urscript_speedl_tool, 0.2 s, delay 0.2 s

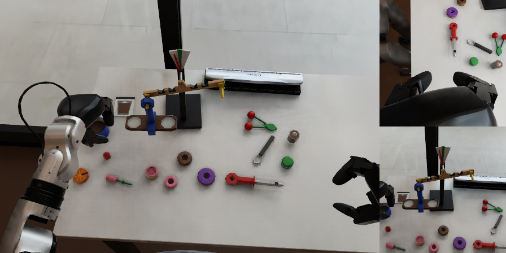R 267 584 196, -56 82 16, 15 -9 98, 34, tips -14 57 126, -15 100 124, -48 37 56. L -194 635 361, 37 93 -6, 20 -2 98, 28, tips 23 67 122, 26 103 127, 51 42 48. Camera 709, -1 86 50, 100 1 0

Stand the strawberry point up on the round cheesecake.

speedl(in_tool([0.000, 0.000, 0.000, 0.00, 0.00, 0.00]), a=5) # right
rq_move(173) # right
set_thumb([0.000, 0.000, 0.000]) # right
set_index([0.000, 0.000, 0.000]) # right
set_middle([0.000, 0.000, 0.000]) # right
speedl(in_tool([0.027, -0.009, 0.015, 0.07, 0.17, 0.12]), a=5) # left
rq_move(158) # left
set_thumb([0.002, -0.005, 0.001]) # left
set_index([0.001, 0.005, 0.001]) # left
set_middle([0.000, 0.000, 0.000]) # left
